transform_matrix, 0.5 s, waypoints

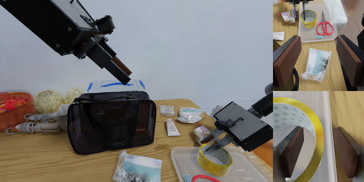R 459 -238 46, -3 68 -74, 100 1 -3, 31. L 361 29 322, 1 -71 -71, -100 -1 0, 36. Base. Camera 119 1 389, 92 1 -39, 2 -100 1
right matrix: 0.012 1.000 -0.028 0.459 0.738 0.010 0.675 -0.238 0.675 -0.029 -0.737 0.046; gripper: 0.031
left matrix: 0.008 -1.000 0.006 0.361 -0.707 -0.010 -0.707 0.029 0.707 0.002 -0.707 0.322; gripper: 0.036
base: 0.000 0.000 0.000

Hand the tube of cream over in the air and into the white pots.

right matrix: 0.012 0.999 -0.032 0.463 0.740 0.013 0.672 -0.263 0.672 -0.032 -0.740 0.090
left matrix: 0.009 -1.000 0.006 0.361 -0.706 -0.011 -0.708 0.029 0.708 0.002 -0.706 0.322
base: 0.000 0.000 0.001
